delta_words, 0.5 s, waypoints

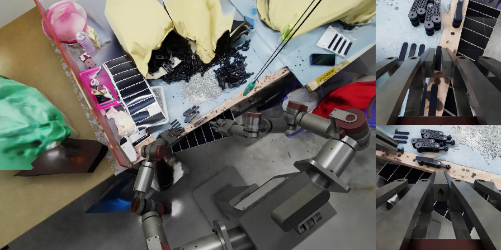R 142 1324 377, -43 82 38, 66 0 75, 0. L -45 1386 351, 45 74 49, 74 -1 -67, 10. Camera 1406, 0 96 27, 100 0 0

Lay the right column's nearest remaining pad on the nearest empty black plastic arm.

R tipaway 0 L right 10 up 28 away 11 ccw 1 close 1
